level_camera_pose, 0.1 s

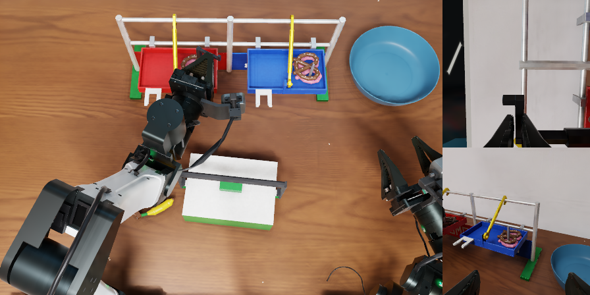R 287 664 228, -36 3 93, 93 0 36, 59. L -30 691 414, 35 2 94, 2 100 -3, 5. Camera 901, -1 94 33, 100 1 0
R572666307464503593593500536059 L493673354535502594502600497005

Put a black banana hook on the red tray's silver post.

L493674354537503593501600496000
